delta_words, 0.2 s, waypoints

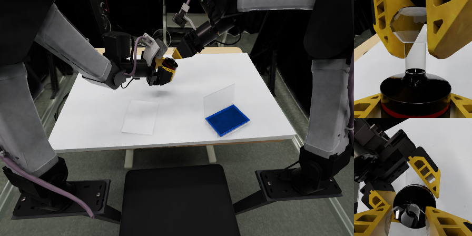R 8 306 492, -81 56 -15, 11 40 91, 32. L -17 355 485, 86 26 44, 44 6 -90, 52. Camera 462, 3 80 60, 100 -3 0

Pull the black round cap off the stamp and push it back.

R right 1 down 2 tipaway 0 close 32 L left 3 down 6 near 1 tipaway 0 open 25
